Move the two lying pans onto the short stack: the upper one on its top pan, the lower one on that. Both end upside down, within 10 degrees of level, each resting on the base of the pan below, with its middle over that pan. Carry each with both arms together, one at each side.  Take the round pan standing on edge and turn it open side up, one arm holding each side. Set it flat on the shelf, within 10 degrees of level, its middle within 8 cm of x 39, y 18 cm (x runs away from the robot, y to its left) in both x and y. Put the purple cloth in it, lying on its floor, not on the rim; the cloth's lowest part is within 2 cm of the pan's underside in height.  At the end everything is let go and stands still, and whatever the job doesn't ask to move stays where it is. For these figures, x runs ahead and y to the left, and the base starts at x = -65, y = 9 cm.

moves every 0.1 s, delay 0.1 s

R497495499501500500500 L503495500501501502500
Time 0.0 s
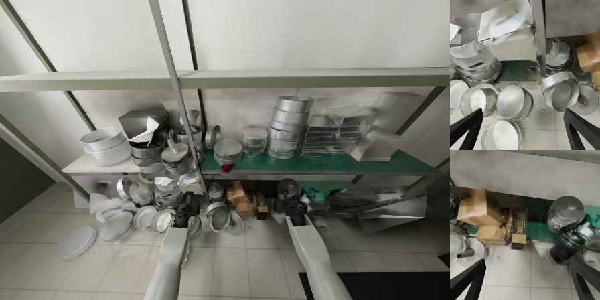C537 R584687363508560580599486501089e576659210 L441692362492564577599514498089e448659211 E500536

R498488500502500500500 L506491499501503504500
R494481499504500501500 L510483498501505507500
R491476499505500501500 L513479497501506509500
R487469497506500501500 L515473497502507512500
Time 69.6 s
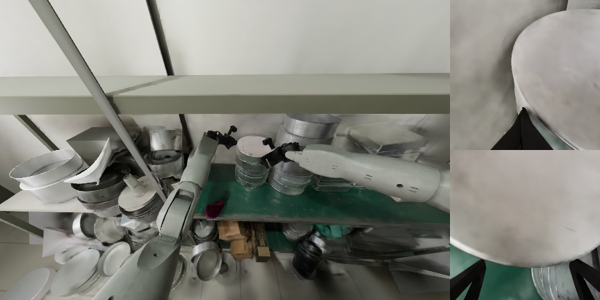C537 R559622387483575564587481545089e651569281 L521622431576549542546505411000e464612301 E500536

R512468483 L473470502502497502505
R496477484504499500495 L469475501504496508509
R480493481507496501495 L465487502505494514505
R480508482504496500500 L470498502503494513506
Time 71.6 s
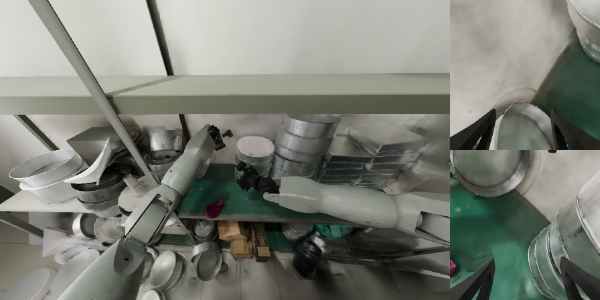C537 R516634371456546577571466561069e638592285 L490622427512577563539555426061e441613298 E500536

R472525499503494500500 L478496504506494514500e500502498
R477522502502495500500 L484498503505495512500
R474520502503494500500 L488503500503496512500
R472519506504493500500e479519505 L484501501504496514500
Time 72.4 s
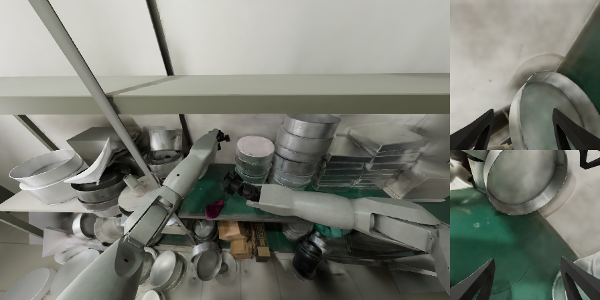C537 R494647374441536573560459569069e623604290 L477621427477568569524573436064e441614297 E500536

R475516510504494499500e476517504 L492502500504497512500
R473518511504493499500e473519503 L485498502505495514500e510507497
R475523509502495499500 L485496503505495513500e514510496
R473522509502494499500 L490498503504496512500
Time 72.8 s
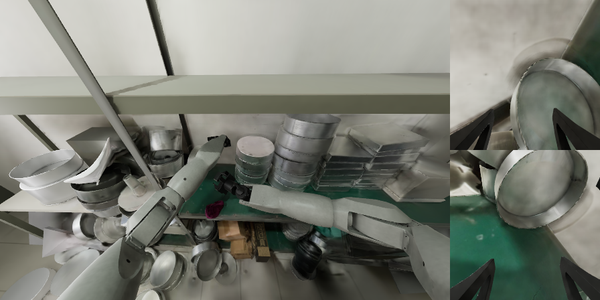C537 R484652378435532569554455571069e613609292 L473622427461560570514579441064e443615296 E500536

R472519513504493499500 L497505500503498513500
R474516515504494499500e470513504 L493503501504497513500e513508496
R473516515503494499500e468514503 L488497503505496512500e516510495
R474518515503495500500 L492499502504496512500
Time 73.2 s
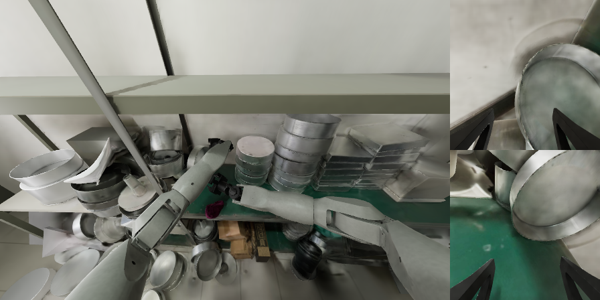C537 R472657383428527564546450573069e602612295 L471624427449550570503582444064e447617295 E500536

R476520513503495499500 L498504500503498512500
R484514507501496499500 L497501501502498507500e515509495
R488510507501497499500 L493495503503498506500e518511493
R490508509501498499500e483507499 L497498502503499506500
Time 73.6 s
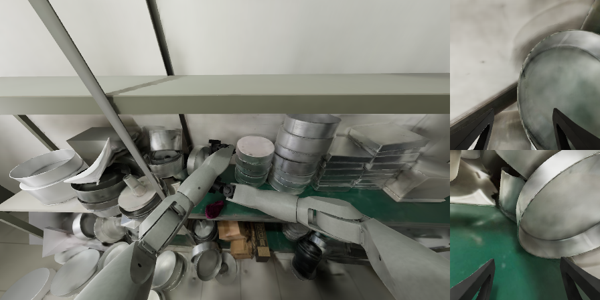C537 R463662385423524559541448575069e591615297 L469625426441543568497583444064e451620294 E500536

R493511512501499498500e483508498 L501503500502500507500
R493510507500499499500 L498501500502499506500e515509494
R492509504500498499500 L494497501502498505500e518510493
R496507503 L500501501
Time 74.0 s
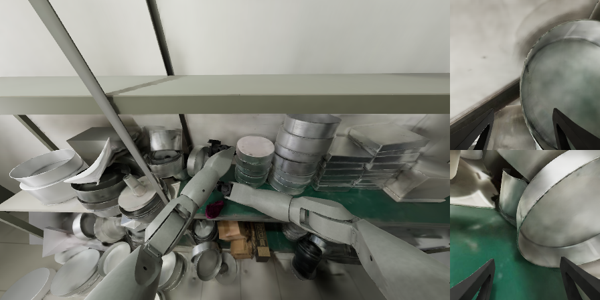C537 R460664389421524557538446575069e586616297 L468625426437538568492583445064e456622293 E500536

R498507504500500499500 L504502501501501503500
R498506505501499499500 L499499501502500504500e513507494
R498507505 L495496502503500505500e516508493
R497506505500499499500 L499501501502500503500
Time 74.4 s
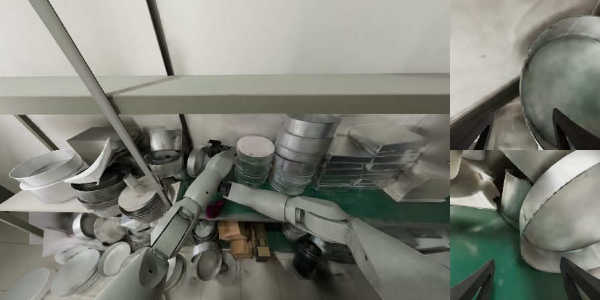C537 R458666390421524556536445575069e582617297 L468625426435535568489584446064e460624291 E500536

R498504503 L503502500
R500503502 L499498502
R503503502 L496494503e506502498
R504503502 L496494503e506502498
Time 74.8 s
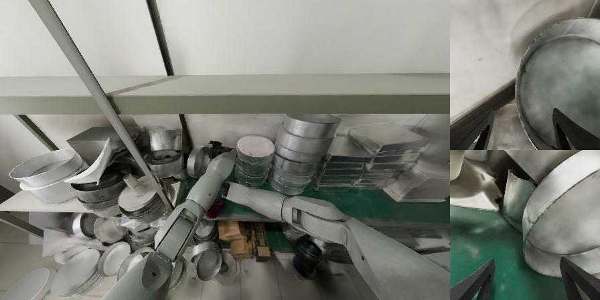C537 R456666390420523555536445575069e581617297 L469627426435535568488583446064e463625290 E500536

R503503501e500504497
R502502501e500504497 L502501500
R501502500
R501502500 L497499500
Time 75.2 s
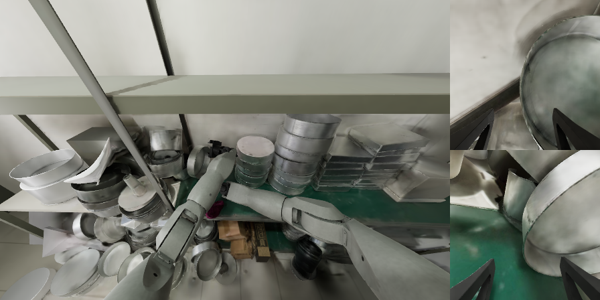C537 R457666391420524555535444575069e580617297 L470626426435534568487584447064e464626290 E500536

hold
hold
hold
hold
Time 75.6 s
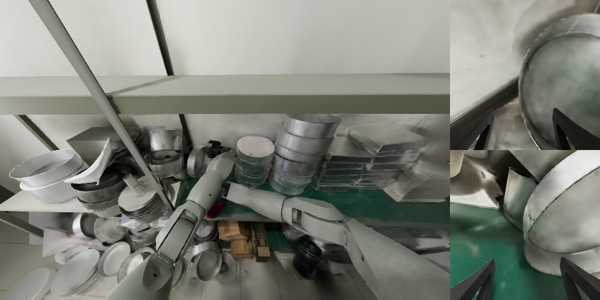C537 R457667390420524555535445575069e580618297 L469627426435534568487583446064e464626289 E500536

hold
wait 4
R496501504 L498502505
R492503508 L496505509
R486503510 L492507511499500499500
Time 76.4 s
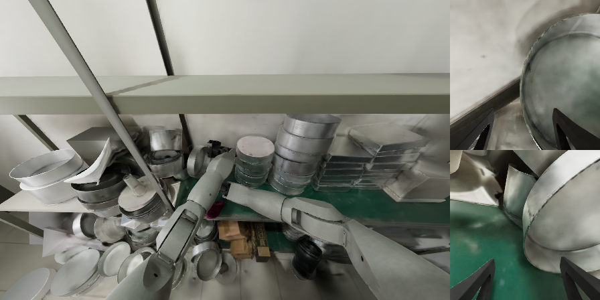C537 R458669393421525556535444575069e578618297 L468628427435533569486583447064e465625290 E500536

R479500508 L489505513e511496504
R478500508 L487502515e512494504
R479500509 L492505514
R481501510500500501495 L494506513
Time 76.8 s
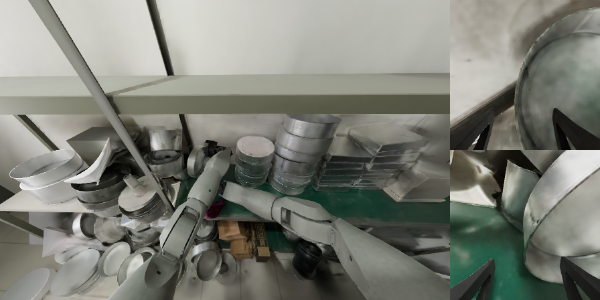C537 R451671396420525555535444576069e568618297 L463630433435533568487583447064e468623292 E500536

R481501511500500501495 L491505513
R486498507500500501485 L492500510500500499488
R490496502501500501487 L496498505500500499488
R494494500501500501478 L500498502500500500478
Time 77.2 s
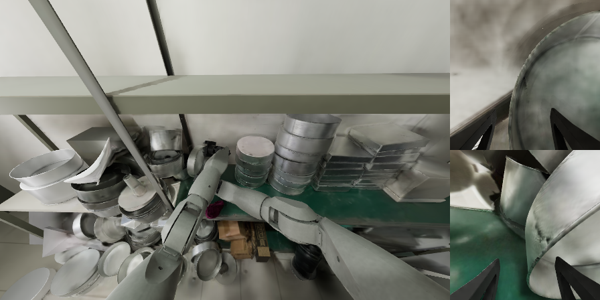C537 R445672398420525555535445576051e560618297 L460632436435535568487583446052e469621294 E500536

R499496502500500501485 L500498501500500500485e507500499
R501496503500500501477 L501498501501500500477e507501499
R501497503501501500486 L503500501501500499486
R499497502501500500479 L503501500500501500480
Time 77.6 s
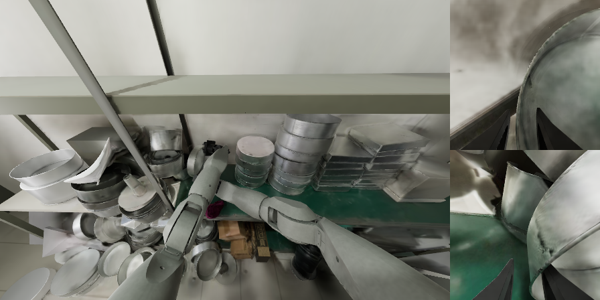C537 R445672398420524555535445576020e559617297 L461631437436534569487584447020e470621294 E500536

R499498501500500500488 L498500500500500500488
R499499500500500500487 L497500500500499500487
R500500500500500500492 L499500501500500500493
R499500500500500500494
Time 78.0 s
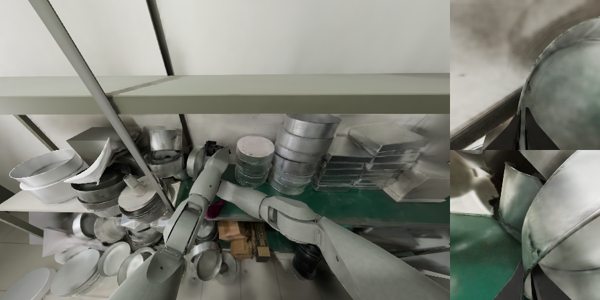C537 R445671399420524555535445576006e559617297 L461632437436534569487583446004e470621294 E500536

R499500501500500500494 L498500500
R502498498500500499494 L498498498500499499500
R504497495499499498494 L498496496499499498497e504502498
R506494491499498497494 L498494494499498496497
R510493492499498497494 L500493493499498496497
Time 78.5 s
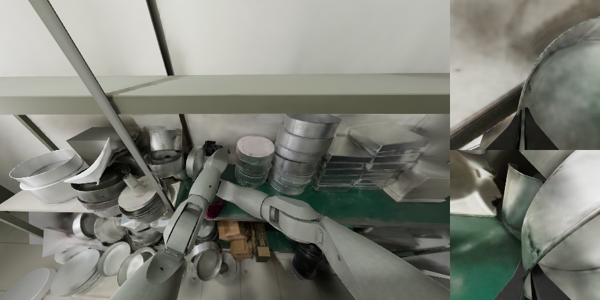C537 R445670396420527554533445577006e563617297 L459631435436536567490583445004e471621293 E500536

R511493494500498497494 L501495493499498496497
R508493495500498497494 L500495495499498497497
R505495497 L499497496
R504495497500499499494 L499497496499499499497
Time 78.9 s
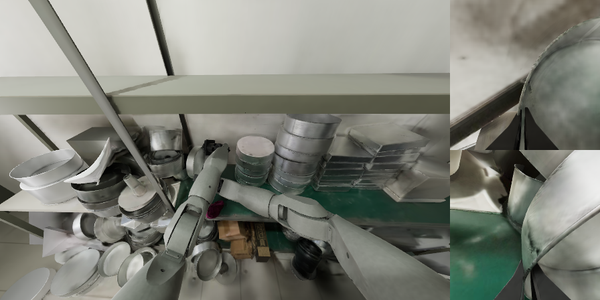C537 R448669394420531551529445578006e569615299 L460629433436540566495583444004e471622292 E500536

R504495496500499498494 L499497496499499498497
R505495495500499498494 L499496496499499497497
R504495495500498498494 L499496496499499497497
R503497497 L500498497
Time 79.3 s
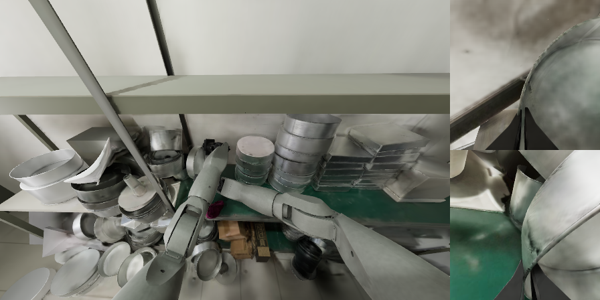C537 R450667392420533550527445579006e573615299 L460628432436542565498583444004e471623292 E500536

R501498498
hold
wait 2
R503498495500499498494 L498500496499499498497
R506497491499498496494 L498499493499498496497
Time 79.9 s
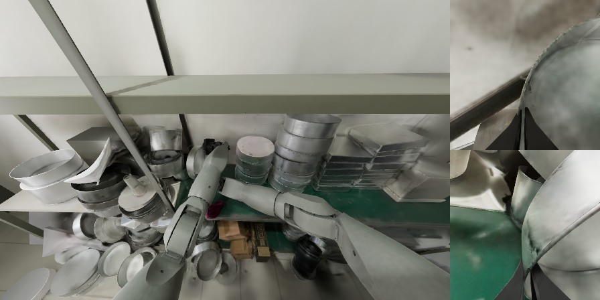C537 R450667391420535550526445580006e576613300 L460627431437543564499582443004e471623292 E500536

R513495485498496491494 L497497488498496492497
R517492481497496489494 L497496484497495489497
R523490477497495486494 L496498481497495486497
R527491477498495484494e533486503 L497500479497495485497
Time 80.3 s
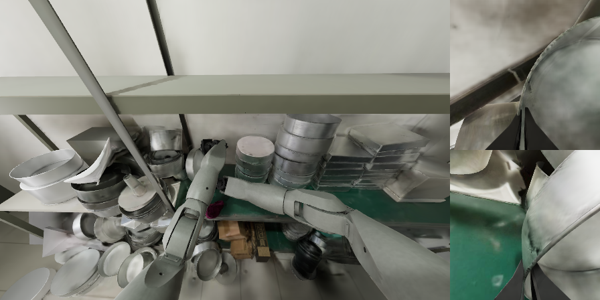C537 R456666383424548543513446583006e584610301 L457627425440555558514579440004e470625290 E500536

R519494486499496489494e521494499 L499501486498497490497
R519498485498496489494 L499504487498497489497
R524501481497496485494 L497509483497495484497
R529498480497494481494 L497513480496494481497
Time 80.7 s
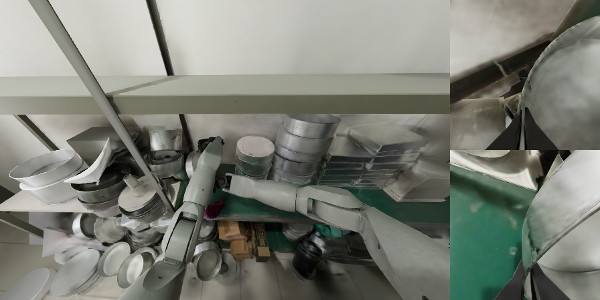C537 R465666374432565535496449586006e593605303 L455630418449569550534570438003e470627288 E500536

R529495488498495481494e516482505 L499512484498495482497
R528494493499495481494e510486504 L500513488498496482497e512504494
R526499492499495482494 L500517489498495482497e513504495
R526502494498496482495 L503522490498496482497
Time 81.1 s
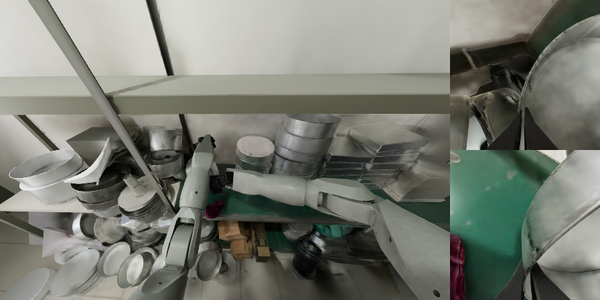C537 R475665369449581528477455586006e597597306 L453635412465583544556556439003e471629286 E500536

R527501497499495480495 L505523492498496481497
R523499500500495480495e494488507 L503523494499496481497
R521498505501495481495e491494505 L502524496499495481497
R518505505501496482495 L504527498499496482497
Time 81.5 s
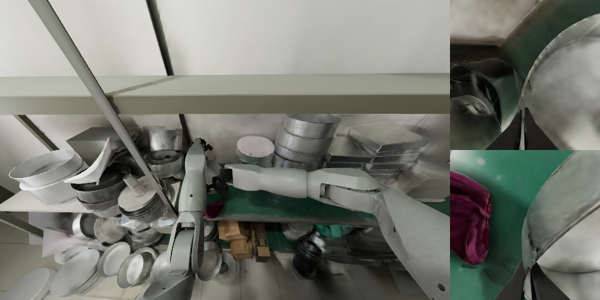C537 R486666368472593524459466585006e596589309 L454644409487590542573537443003e475630284 E500536

R520507506500496481495 L505532499499496481497
R520506507499496480495e482494506 L507534500499496481497
R518503511501496481495e481501504 L508532502500496482497
R515508510502496483495 L509532502501496483497
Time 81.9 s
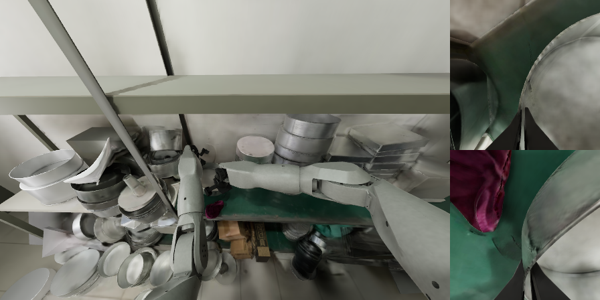C537 R495669369498597522446480582006e590586312 L455658409509591541584515447004e477630284 E500536

R514508508501496484495 L511532501501497484497
R510503506500497488495e487506500 L509521501500498490497e499502498
R506501506501498491495e490514497 L508515502501499493497e496502499
R504506506502498494495 L504514502501498493497
